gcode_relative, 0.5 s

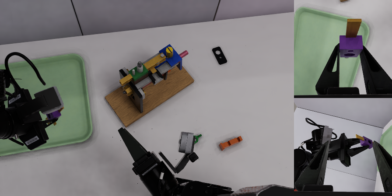R 254 71 236, 85 49 18, 24 -6 -97, 61. L 336 229 187, 35 -46 -82, -93 -29 -24, 26. Camera 71 47 912, 36 -5 -93, -14 -99 0

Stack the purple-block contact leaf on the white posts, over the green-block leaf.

T1 G91 G1 X-2.9 Y37.8 Z-4.4 A8.5 B3.9 C0.7 S61.7
T2 G91 G1 X-12.6 Y-33.7 Z21.6 A-11.0 B-2.8 C3.2 S0.0
